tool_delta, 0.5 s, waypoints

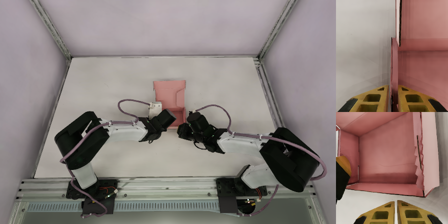R 58 809 360, -50 72 48, 82 57 0, 0. L -58 815 418, -2 73 69, 100 1 2, 6. Camera 852, 0 87 49, 100 0 0

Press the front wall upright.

R499491498506500501500 L500500500500500500497
